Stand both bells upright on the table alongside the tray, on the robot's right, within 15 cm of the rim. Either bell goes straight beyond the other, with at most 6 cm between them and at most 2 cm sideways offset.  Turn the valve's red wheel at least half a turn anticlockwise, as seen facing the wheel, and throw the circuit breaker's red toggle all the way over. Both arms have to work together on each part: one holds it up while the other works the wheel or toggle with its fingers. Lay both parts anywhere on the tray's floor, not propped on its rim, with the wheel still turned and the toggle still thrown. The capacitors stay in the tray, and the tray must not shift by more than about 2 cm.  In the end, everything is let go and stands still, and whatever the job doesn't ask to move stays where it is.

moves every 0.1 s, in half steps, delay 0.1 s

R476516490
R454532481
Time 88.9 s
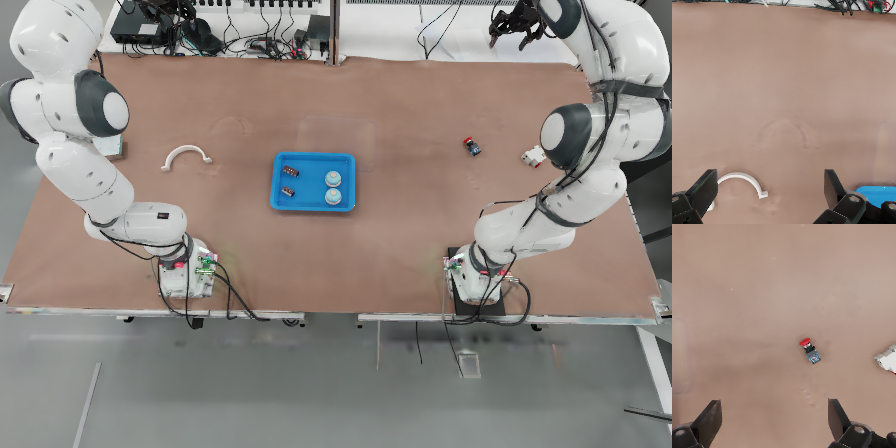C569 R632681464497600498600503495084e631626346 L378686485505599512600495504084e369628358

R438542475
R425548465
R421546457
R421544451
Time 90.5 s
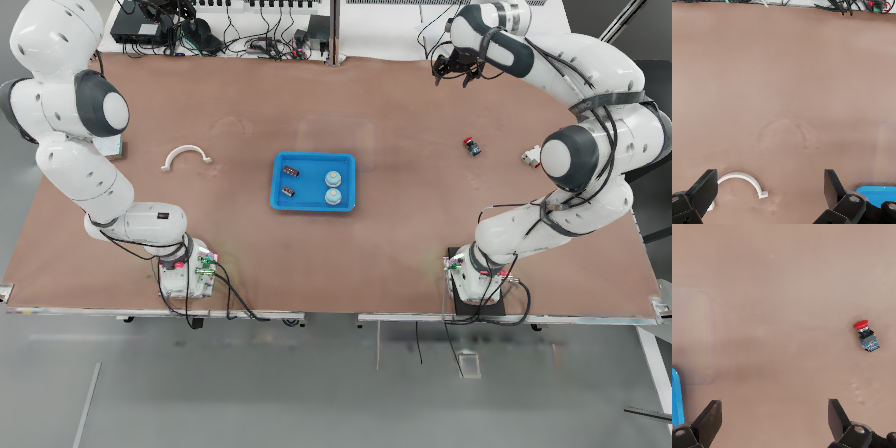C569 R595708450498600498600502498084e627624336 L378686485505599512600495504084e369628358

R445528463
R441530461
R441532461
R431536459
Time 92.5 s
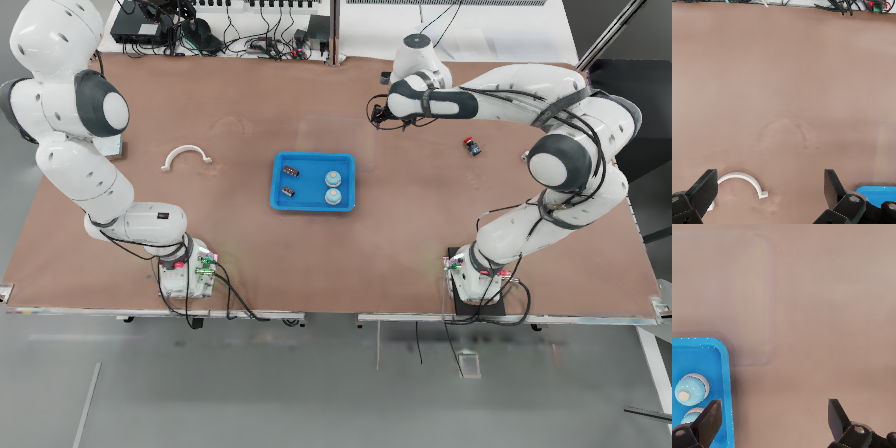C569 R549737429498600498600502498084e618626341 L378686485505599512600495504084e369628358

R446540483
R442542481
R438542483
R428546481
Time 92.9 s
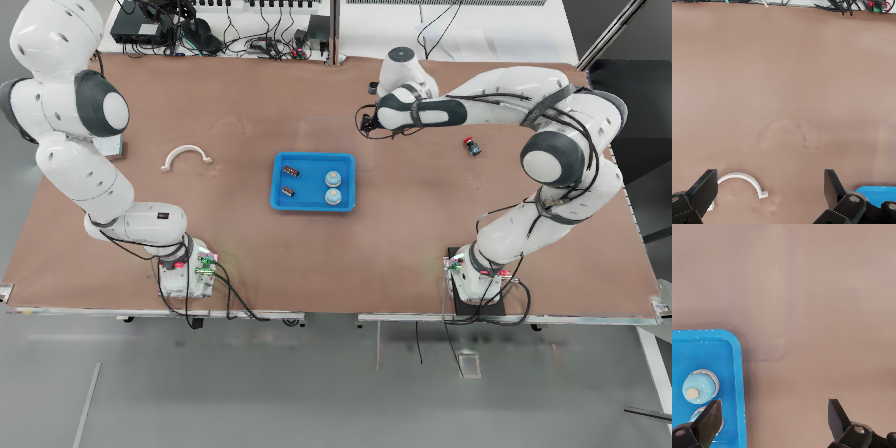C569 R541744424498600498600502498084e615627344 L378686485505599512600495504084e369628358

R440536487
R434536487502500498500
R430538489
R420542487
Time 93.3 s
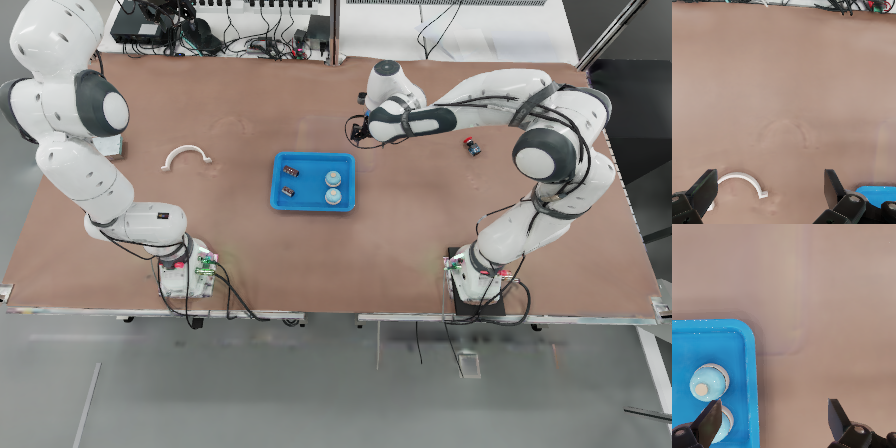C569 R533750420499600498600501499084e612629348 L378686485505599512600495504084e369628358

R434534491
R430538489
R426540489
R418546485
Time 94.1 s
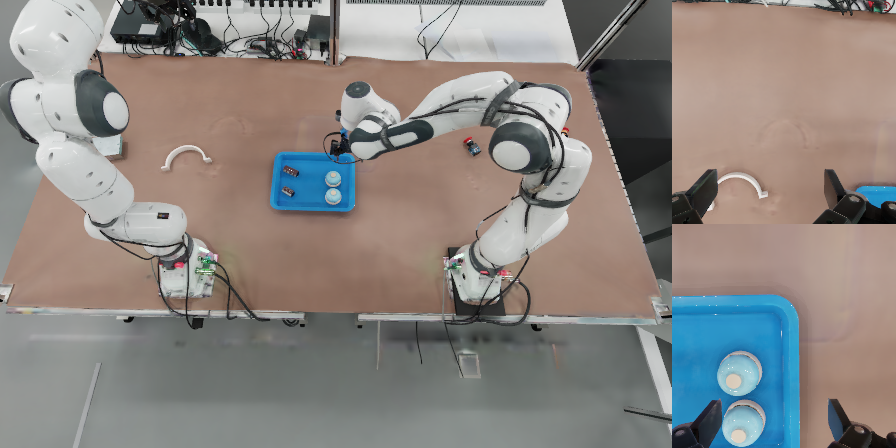C569 R515762413499600498600501499084e602636357 L378686485505599512600495504084e369628358

R434540491
R444542497
R458540505
R468538510506504500500
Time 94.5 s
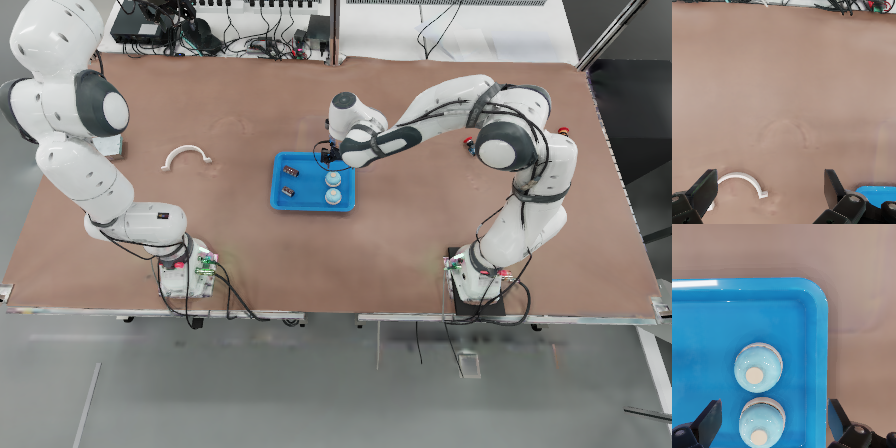C569 R507769409500600497600500500084e597641361 L378686485505599512600495504084e369628358

R474534512506504500500
R476528510506502500500
R478522510
R478518510
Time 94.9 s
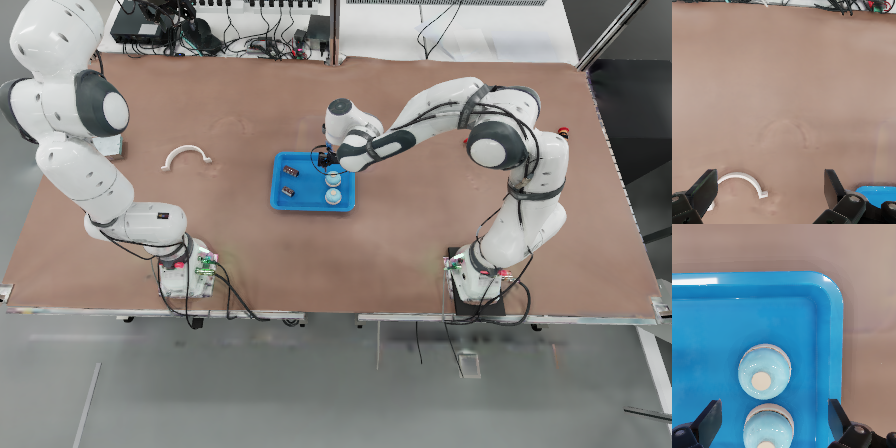C569 R505774409500600498600500500084e594643363 L378686485505599512600495504084e369628358

R480516510
R480516510506504500500
R480516510504504500500
R484512510
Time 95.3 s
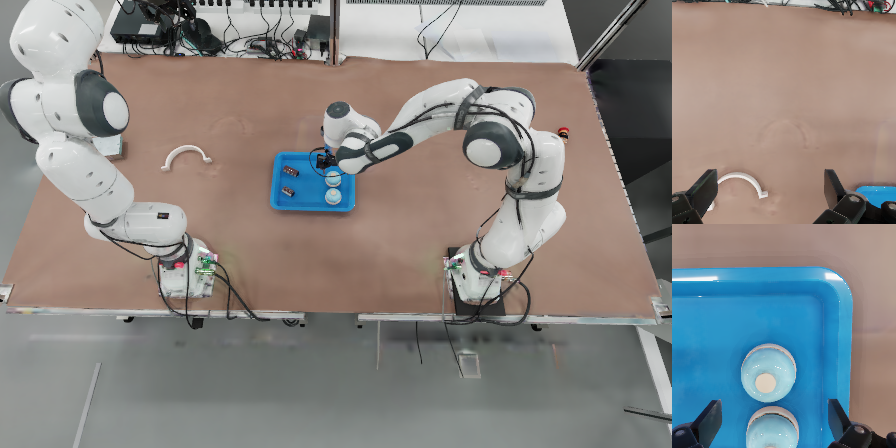C569 R504776408500600498600500499084e593645364 L378686485505599512600495504084e369628358

R486508512
R488504514506502500500
R488500514506502500500
R488500512506502500500
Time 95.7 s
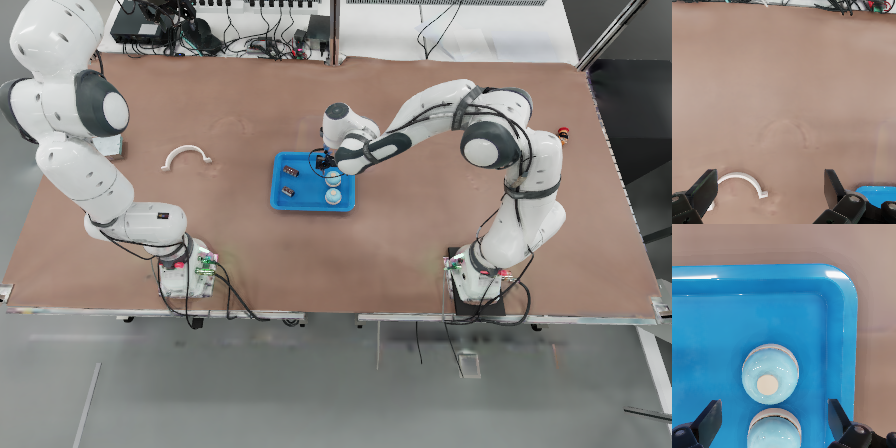C569 R503777408500600497600500499084e592646364 L378686485505599512600495504084e369628358

R488500512506502500500
R490500508
R494502506
R496502504
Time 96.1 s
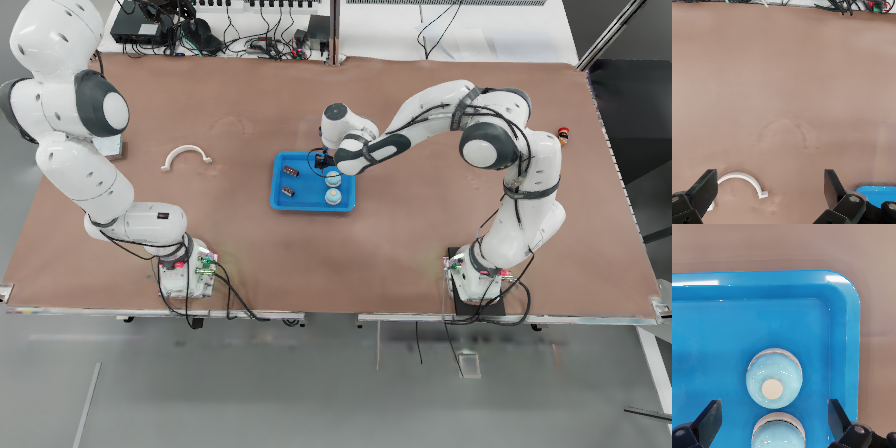C569 R502777409500600500600500499084e591646364 L378686485505599512600495504084e369628358

hold
hold
hold
hold
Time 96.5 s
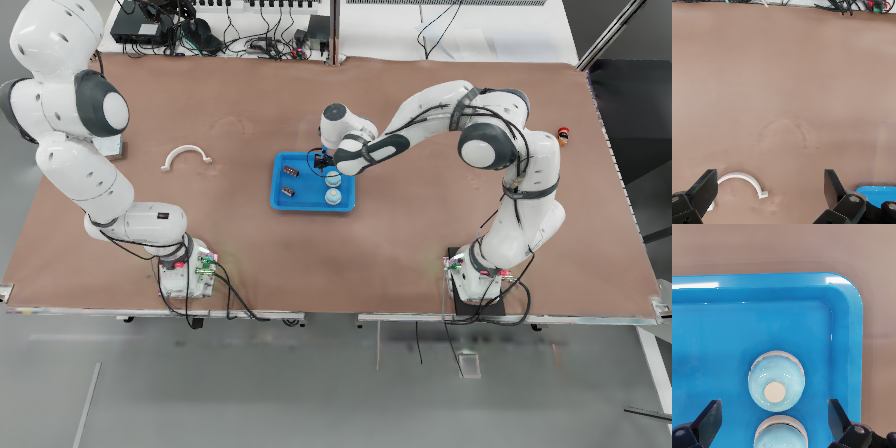C569 R502777410500600500600500499084e591647365 L378686485505599512600495504084e369628358

hold
R500518500
R498536502
R498552502
R496558502
R496546502
R494536502
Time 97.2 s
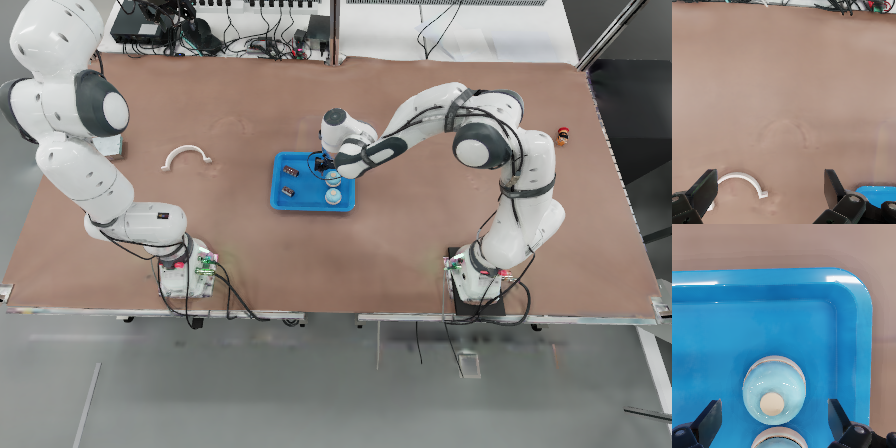C569 R502785410500600500600500499084e589650366 L378686485505599512600495504084e369628358

R496528502
R496522502
R498516502
R498514502
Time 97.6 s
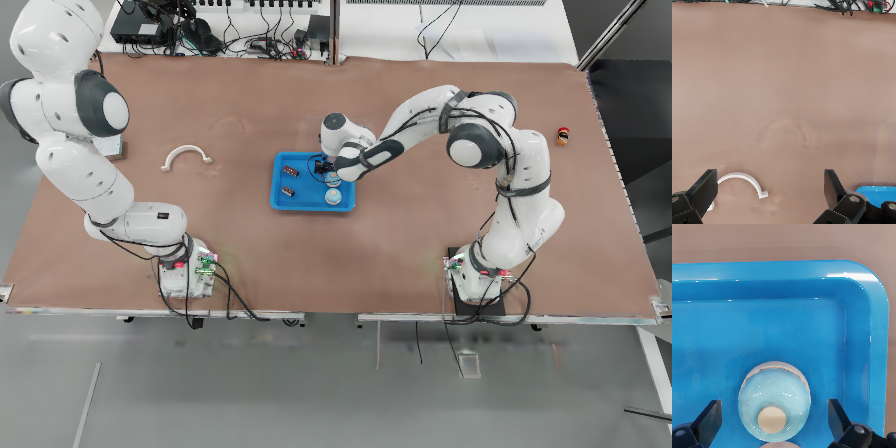C569 R502789410500600500600500499084e587652368 L378686485505599512600495504084e369628358

R498514502
R498516500
R498520500
R498518500
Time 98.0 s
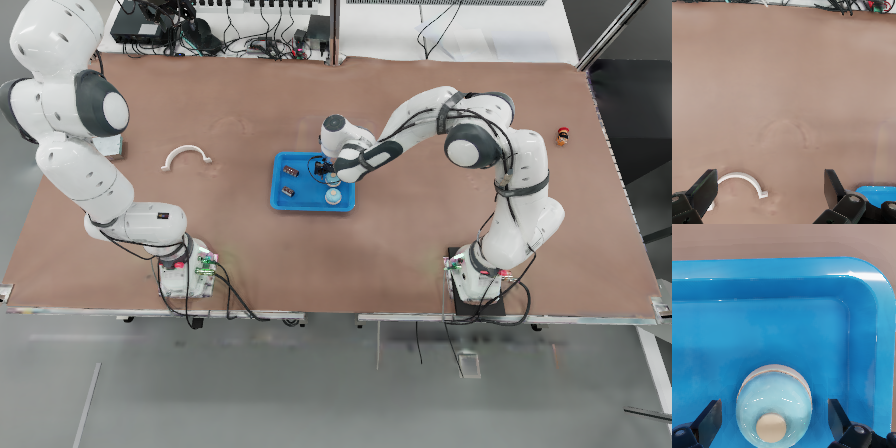C569 R502791410500600500600500499084e586653369 L378686485505599512600495504084e369628358

R498512500
R498506502
hold
hold
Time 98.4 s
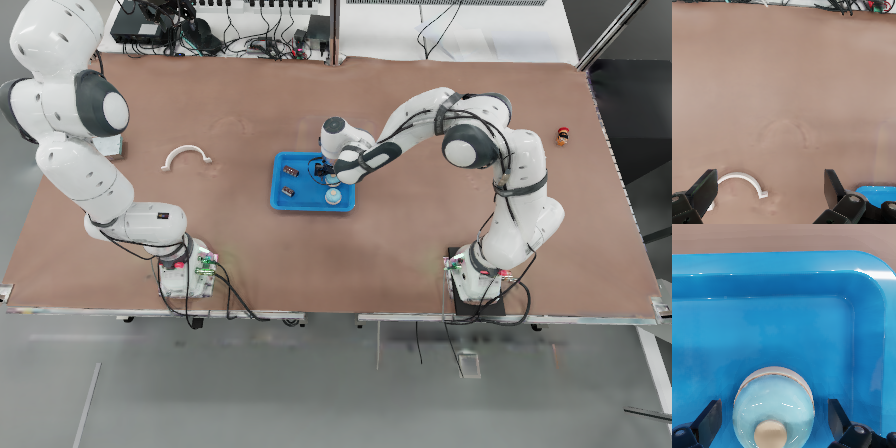C569 R501792410500600500600500499084e586654369 L378686485505599512600495504084e369628358

hold
hold
hold
R502500498500500500460
R502500500500500500460
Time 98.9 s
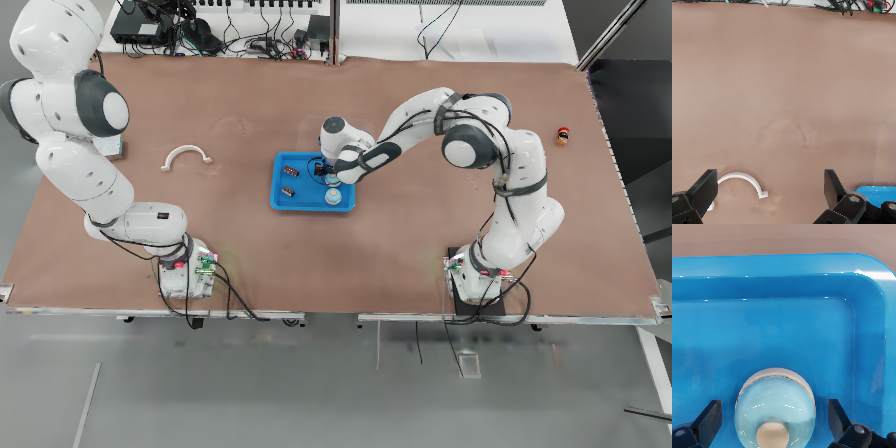C569 R501792410500600500600500499084e586654369 L378686485505599512600495504084e369628358

R502500500500500500460
R502500500500500500460
R502500498500500500460
R502500498500500500460
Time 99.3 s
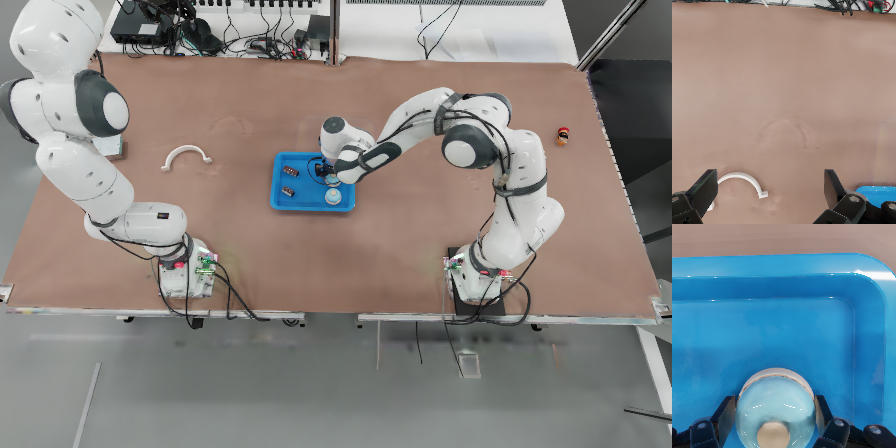C569 R501792410500600500600500499065e586654369 L378686485505599512600495504084e369628358

R502500498500500500460
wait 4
R502470498
R502442498
R514400500
R528364500
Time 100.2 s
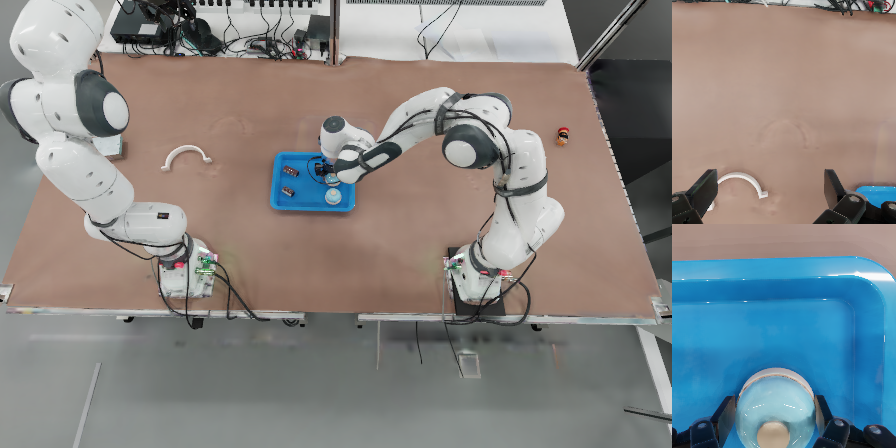C569 R500789412499600501600501499065e587652368 L378686485505599512600495504084e369628358

R562376497
R592404495494498498490
R616438490492496498490
R626468488492496498490
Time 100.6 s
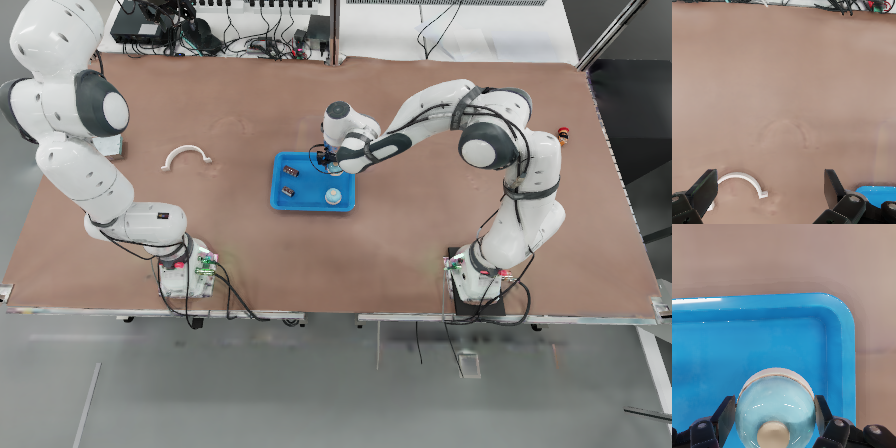C569 R507775415500600503600500497065e594644363 L378686485505599512600495504084e369628358

R624482488492496498490
R616486488494496500490
R582484485494494502490
R580486487494494504490
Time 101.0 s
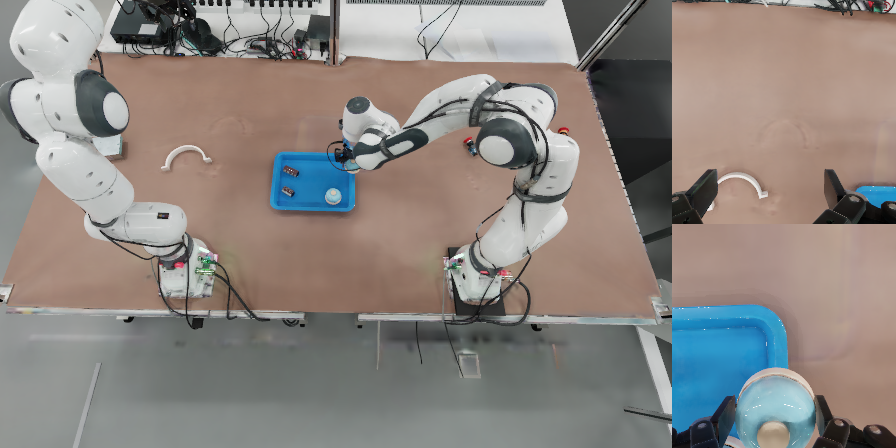C569 R524775416502600502600498497065e601639361 L378686485505599512600495504084e369628358

R584488489496494504490
R596490493496496504490
R578488491496496504490
R568510491496496504490
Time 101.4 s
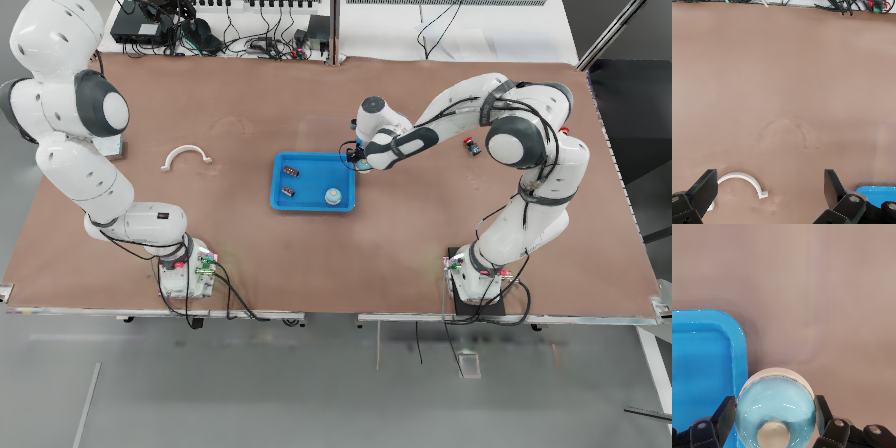C569 R535776417502600501600498497065e605636360 L378686485505599512600495504084e369628358

R556528491498496504490
R546536489498496504490
R534544492
R520546494498494502490
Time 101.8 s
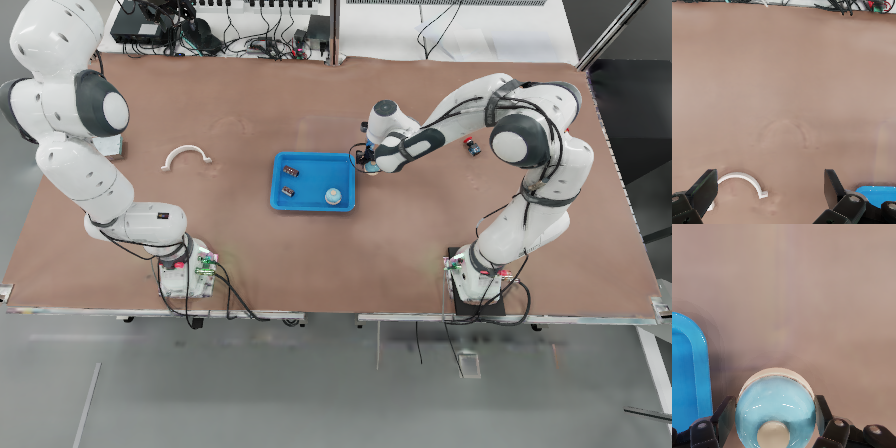C569 R541781417501600501600499497065e606636360 L378686485505599512600495504084e369628358

R510546498498494500490
R504536500498494500490
R502532500
R498526502
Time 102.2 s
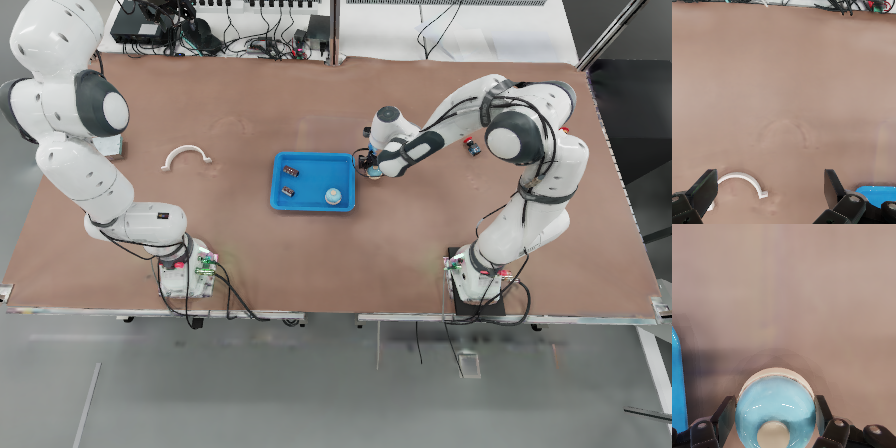C569 R543787416500600500600500498065e605638363 L378686485505599512600495504084e369628358

R496522504
R496520504
R494520504
R494520506
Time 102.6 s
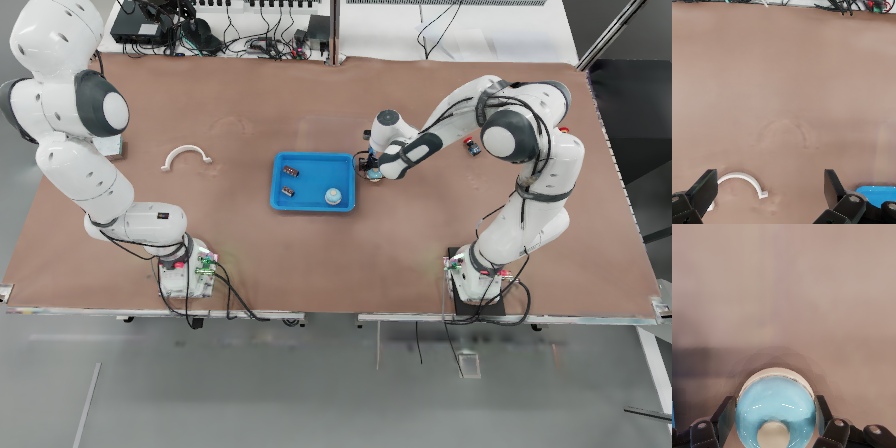C569 R543790416500600500600500499065e604639364 L378686485505599512600495504084e369628358

R494520506
R494514506
R492510508
R492504508
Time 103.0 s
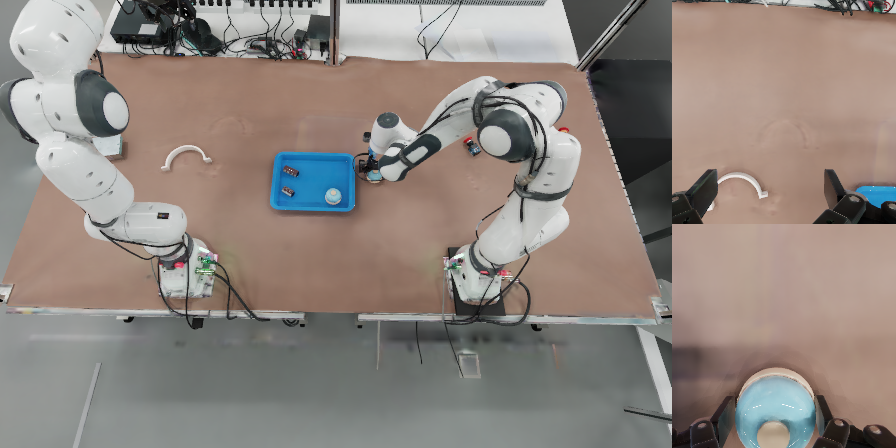C569 R544793415500600500600500499065e603640366 L378686485505599512600495504084e369628358

R492500508
R492500508
R494500508
R494500506
R496502504
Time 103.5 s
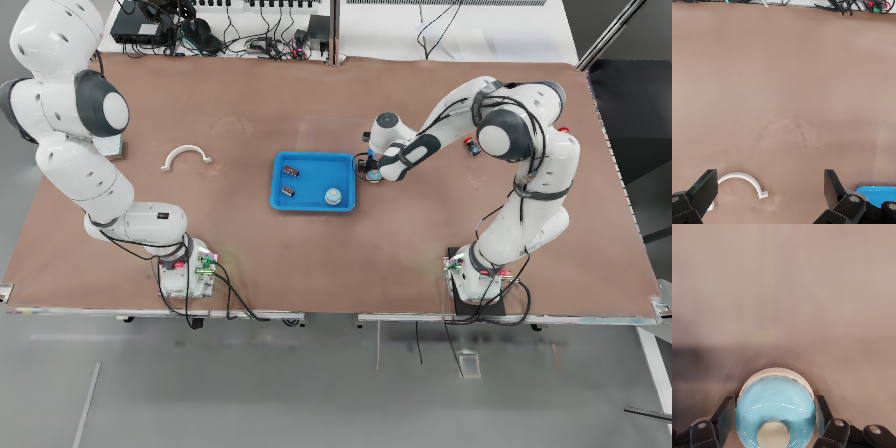C569 R543792416500600500600500499065e603641366 L378686485505599512600495504084e369628358

hold
hold
hold
hold
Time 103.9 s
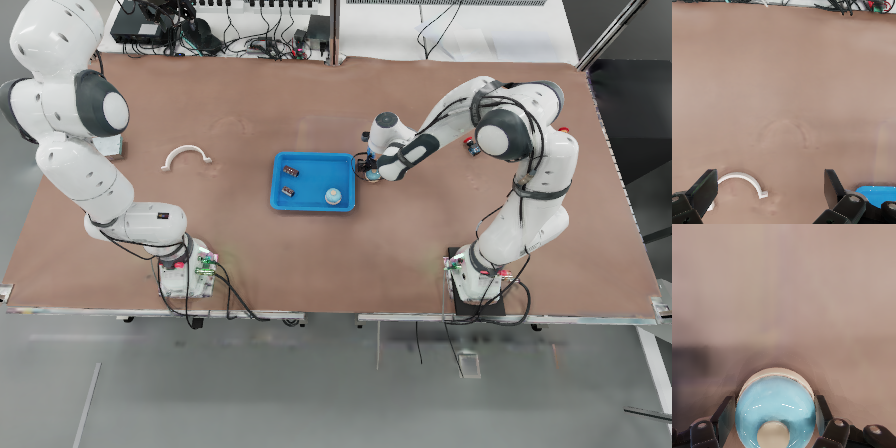C569 R542793416500600500600500499065e603641366 L378686485505599512600495504084e369628358

hold
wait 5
R502498500500500500519
R502498500500500500519
R502498500500500500519
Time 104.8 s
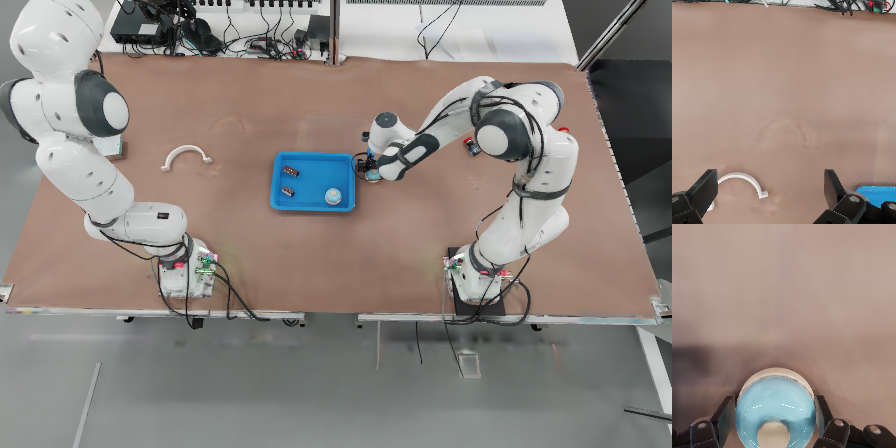C569 R543793416500600500600500499070e603641366 L378686485505599512600495504084e369628358

R502498500500500500514
hold
hold
hold
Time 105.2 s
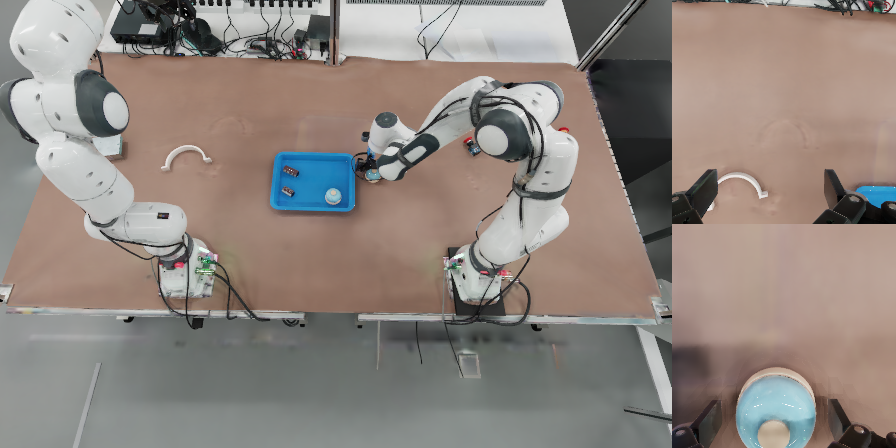C569 R543793416500600500600500499084e603641366 L378686485505599512600495504084e369628358

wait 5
R502472500 L480518488496484500500
R502446500 L460536475494468498500
R498418496 L447548465492458498500
R492396492 L441552459492456498500
R490396484 L447544459494460500500
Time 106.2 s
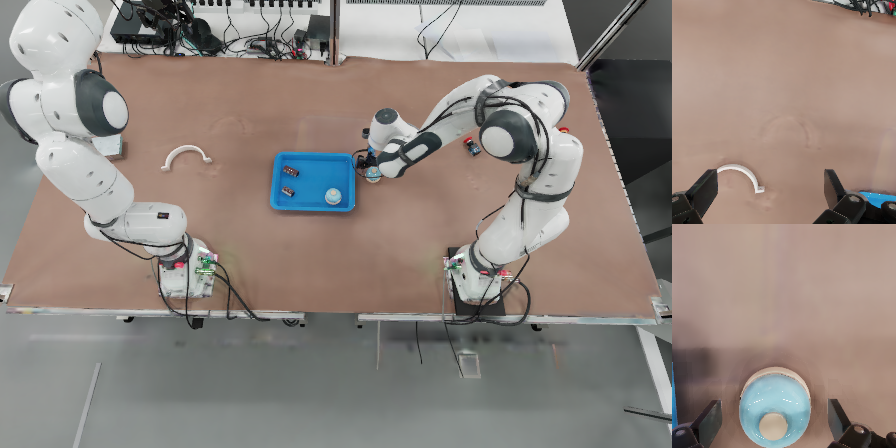C569 R543785418502600501600498498084e605638362 L372691483504600509598494520084e368628357

R470412468 L451540455496460500500
R451432455496496504500 L453536451496460500500
R443452447496496504500 L455534453496462502500
R429474439494498504500 L451534451496462502500
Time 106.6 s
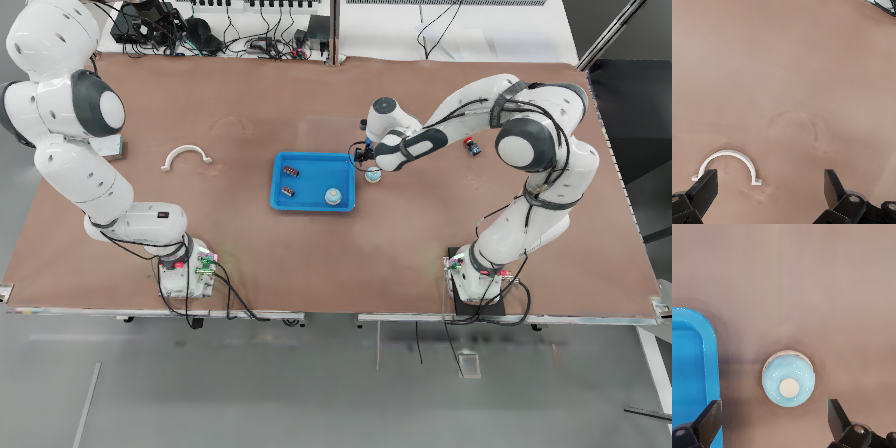C569 R538773414502600502600498499084e607633355 L366698479503600505592495539084e367628356

R419488439 L451536451498462504500
R413496439494502504500 L451536453498462504500
R407500439496502502500 L449538451498462504500
R403504441494502502500 L447536451496462506500
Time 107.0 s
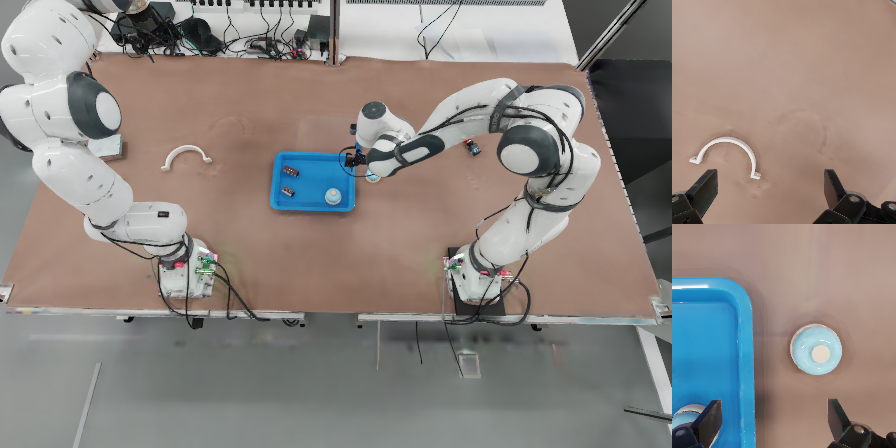C569 R528770406501600502600499500084e605633352 L360704475503600503583496555084e366627353

R403510445494502502500 L447536451496462506500
R401516447 L449536451496462506500
R401522449 L449536451498460506500
R405524451 L449534451498462508500
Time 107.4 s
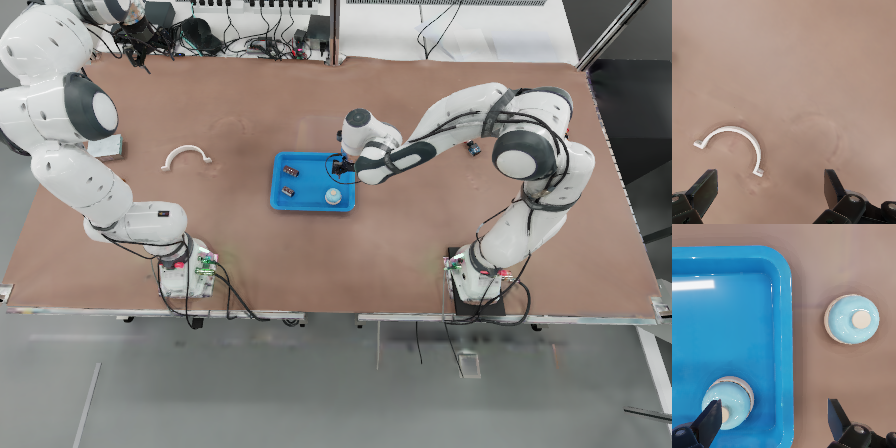C569 R516769398501600501600499499084e601634352 L353710470501600500571499570084e365626351

R411546455 L447536449498460508500
R419566461 L443540445496458508500
R434568471 L451532451498464508500
R452556485 L447538447498460508500
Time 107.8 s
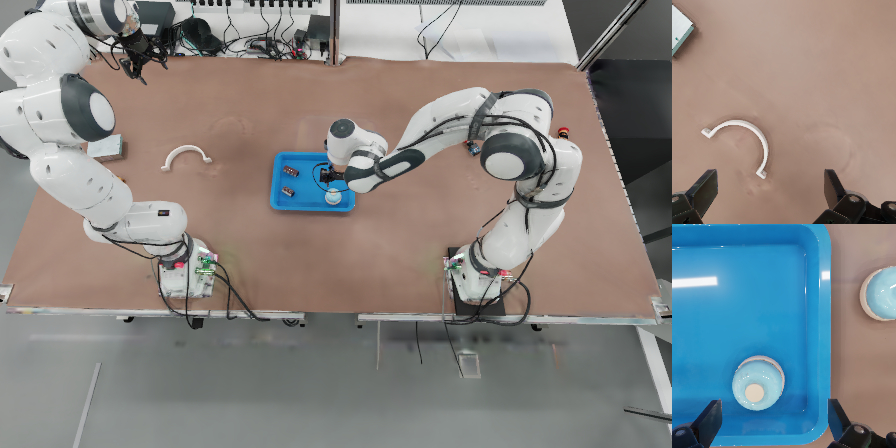C569 R506774391502600501600498499084e595638354 L346716465500600497556503583084e364626350

R466538498 L443542443496454510500
R474522506 L455530451498464508500
R480514506 L451534449498462508500
R482512502 L445536445498458510500
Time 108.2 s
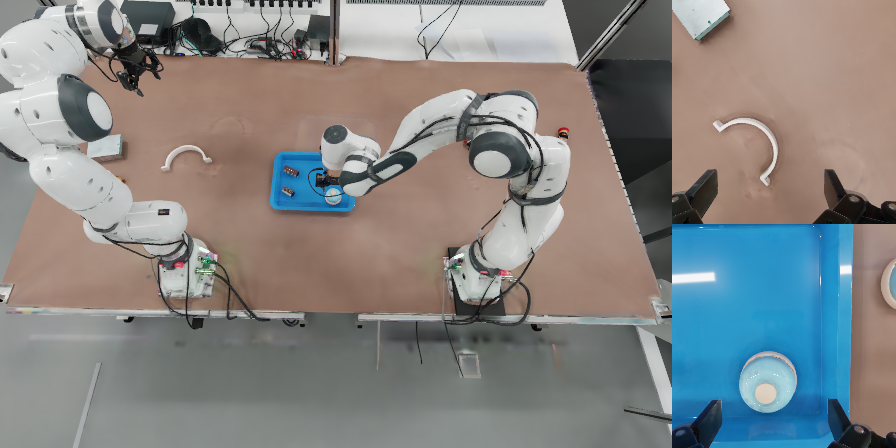C569 R504777391501600500600499499084e592641357 L340723459498600494538506592084e363626349

R488510496 L455526453500466510500
R492508496 L451532449498464510500
R496504498 L449536445498460510500
L457528453500468510500
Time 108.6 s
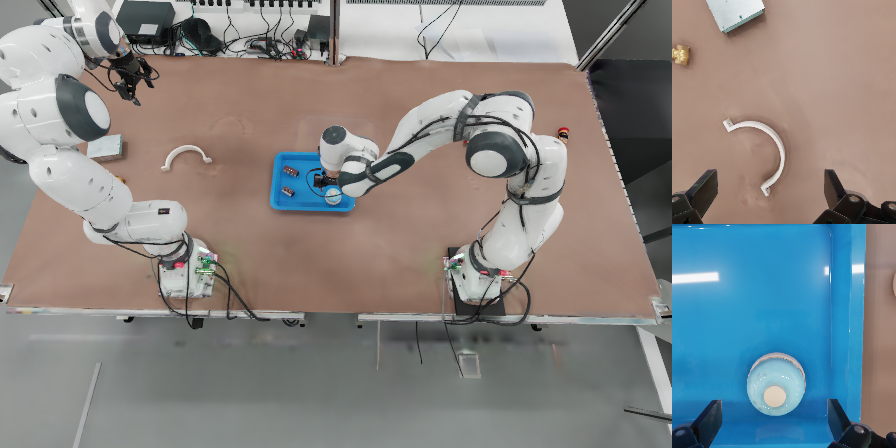C569 R502779390500600499600500499084e591642357 L333729454497600491519510598084e362625348

L453534449500464510500
L447538443498458512500
L457526451500466510500
L453532447500464510500
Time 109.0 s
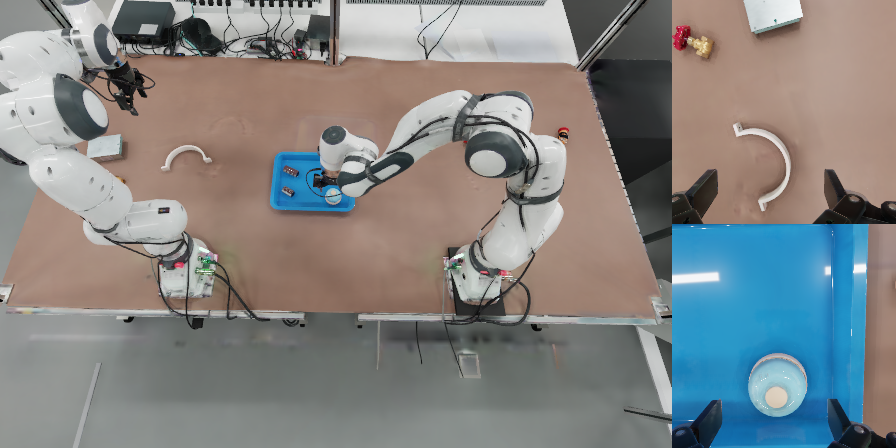C569 R502779390500600499600500499084e591642357 L326735448495599488500512599084e361625348

L449536445500460512500
L459526453500468512500
L455532449498464512500
L451536445498460512500
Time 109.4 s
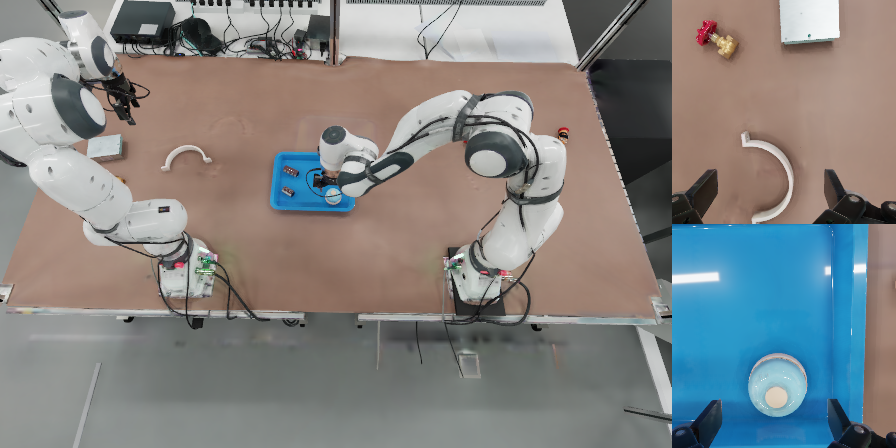C569 R502779390500600499600500499084e591642357 L320740443494599486482513597084e360625348

L459528455500468512500
L451536451500464512500
L447542447498460514500
L457534457498468512500
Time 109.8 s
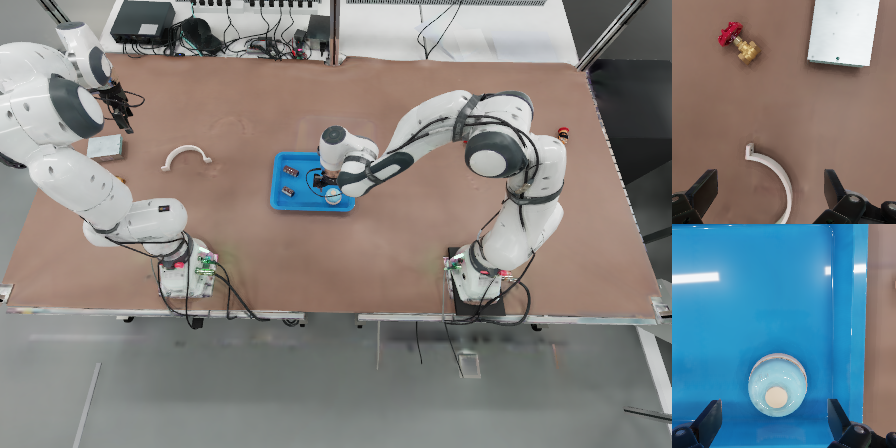C569 R502779390500600499600500499084e591642357 L314745436493598483463513592084e359626348

L453542453498464512500
L447546451498460514500
L455538459498468514500
L451544453498464514500
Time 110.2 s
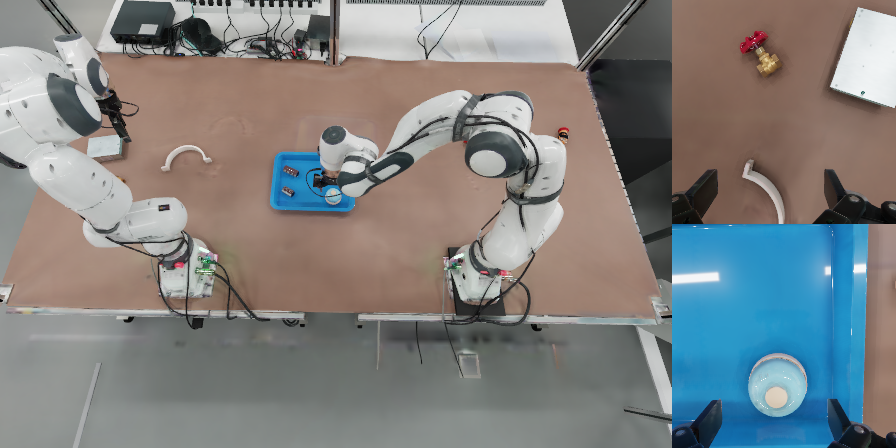C569 R502779390500600499600500499084e591642357 L309751431492598481448512584084e358626348

L447546449498460516500
L457536459500468514500
L453542453500466514500
L449546449498462514500
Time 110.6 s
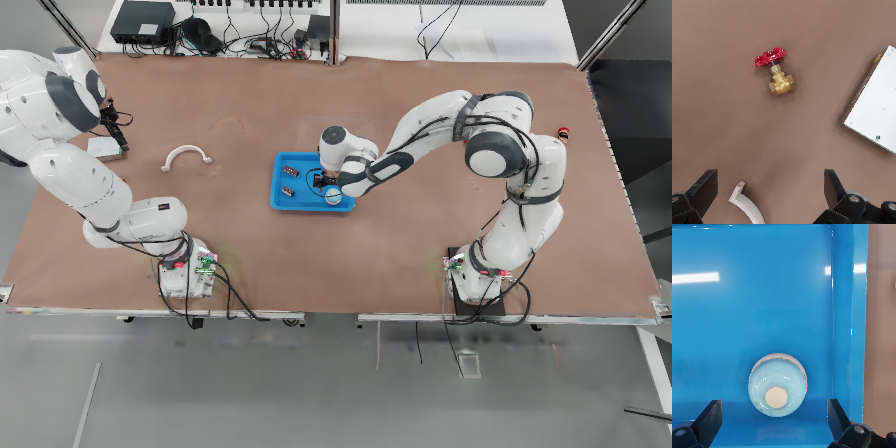C569 R502779390500600499600500499084e591642357 L302757424490597478431509572084e356627350

L457538455498468514500
L453546451498466514500
L453550451500466516500
L455548453500468514500
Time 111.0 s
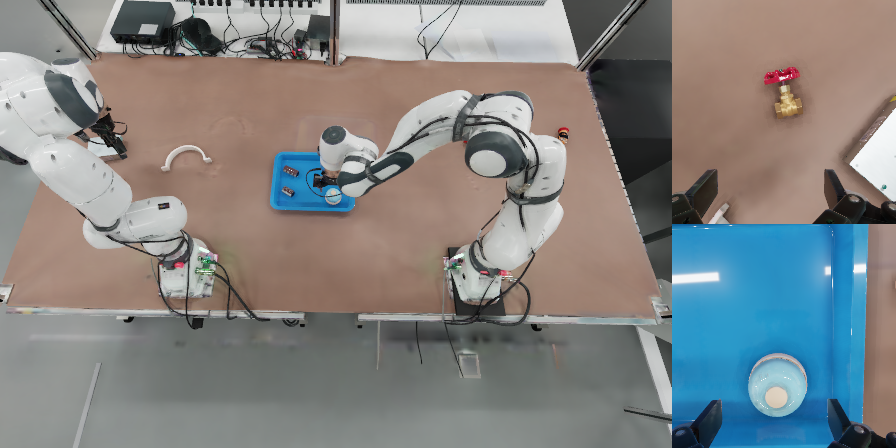C569 R502779390500600499600500499084e591642357 L296764418489596475419506558084e354628353

L463552459500476512500
L471548464500484508500
L478544472500490508500
L482538476500492506500
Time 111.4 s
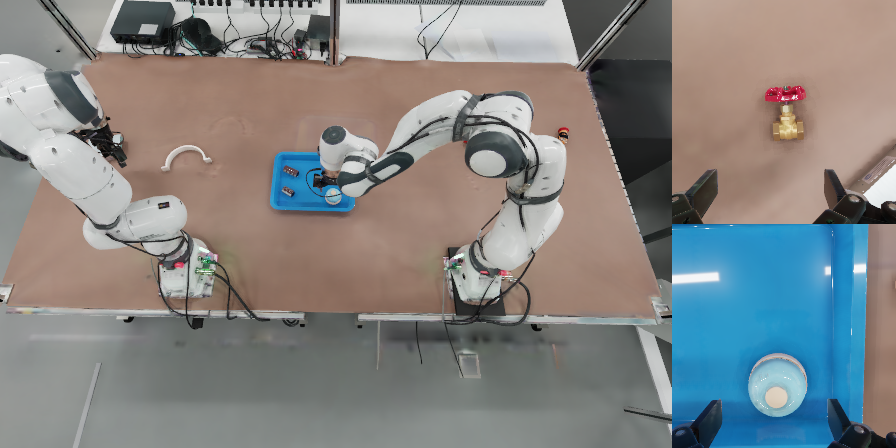C569 R502779390500600499600500499084e591642357 L291771413488596474413503549084e352629356

L486530478500494506500
L486524480500494506500
L488520482500496506500
L488518482500496506500
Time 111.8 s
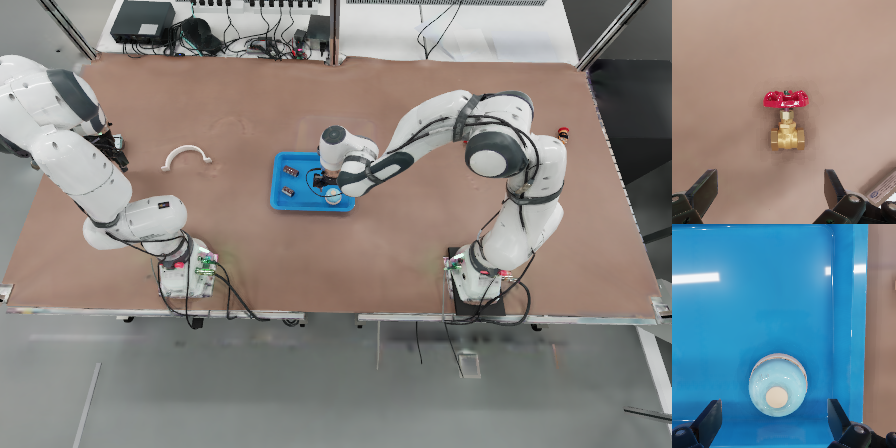C569 R502779390500600500600500499084e591642357 L290775412488596473411502546084e351631359

R504500498 L488518482
R504500498 L488518482
R504500498 L490514484
L492508486
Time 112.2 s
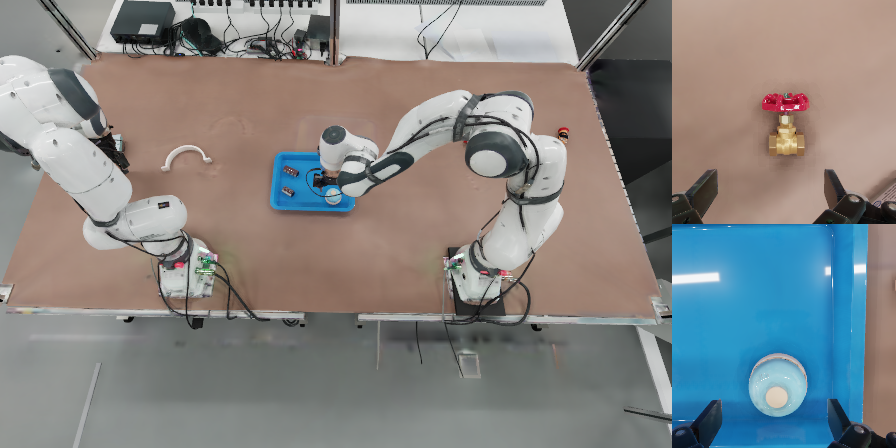C569 R502779390500600500600500499084e591642357 L289778411488595473411502546084e350631360

L492504488
L494500490
L494500490
L494500490
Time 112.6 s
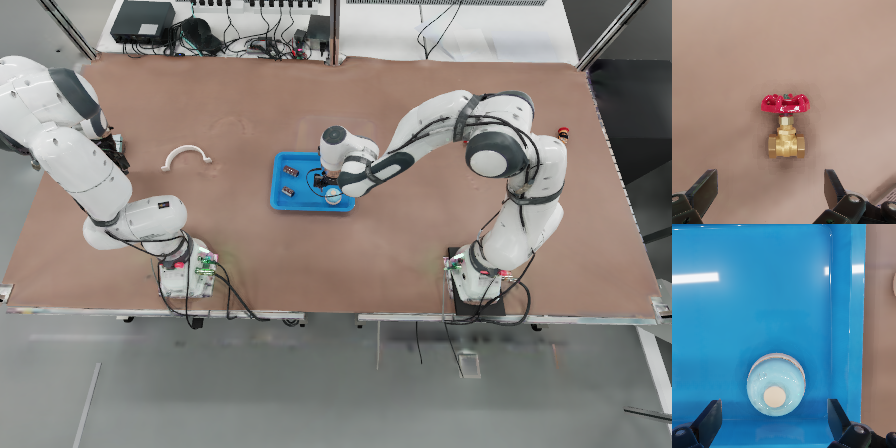C569 R502779390500600500600500499084e591642357 L289778410487595473411501546084e350632360

L496500490
L498498492
L500498496
L502496498
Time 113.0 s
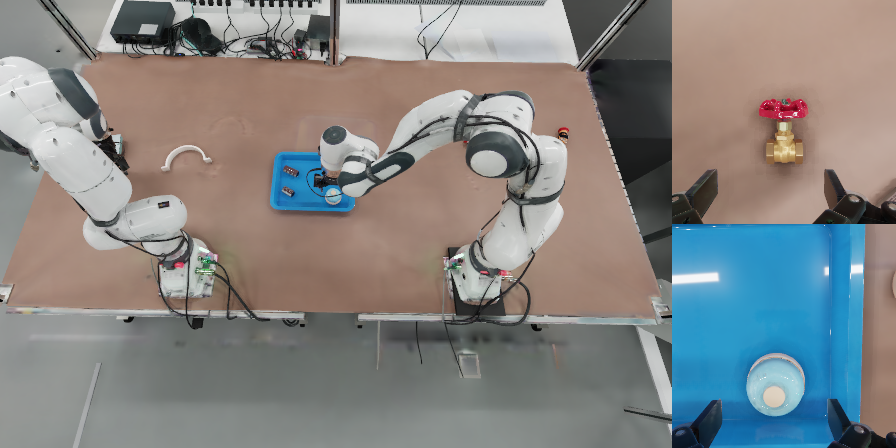C569 R502779390500600500600500499084e591642357 L288779409486595473411500545084e350632360

L502494500
L502494500
L502494500
L502494500
L502496500
L502498498
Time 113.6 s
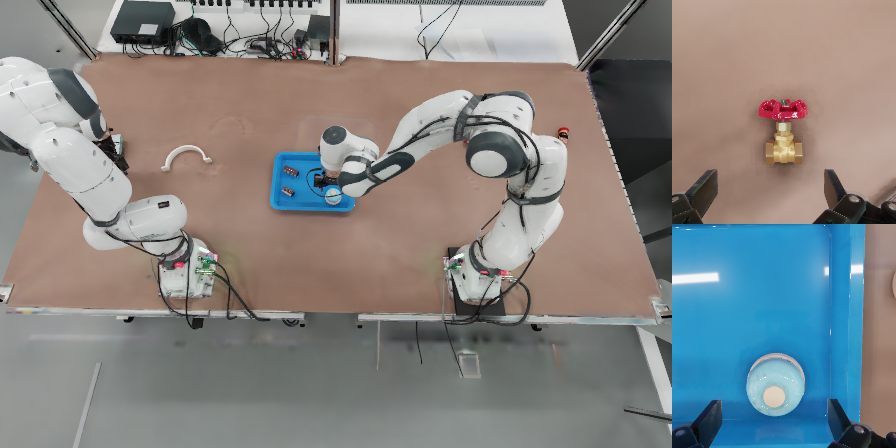C569 R502779390500600500600500499084e591642357 L288778409486595473411500545084e350632360

hold
hold
hold
hold
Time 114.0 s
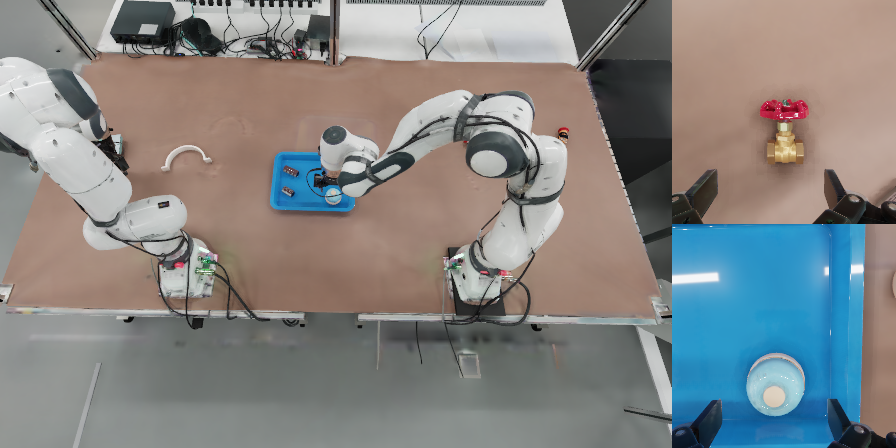C569 R502779390500600499600500499084e591642357 L288778409486595473411500545084e349632360

hold
R498518500 L492516500
R496534502 L484532498
R496548502 L478546496500498500500
R492556504 L474556496
R488552506 L478552498
R486550508 L482550500
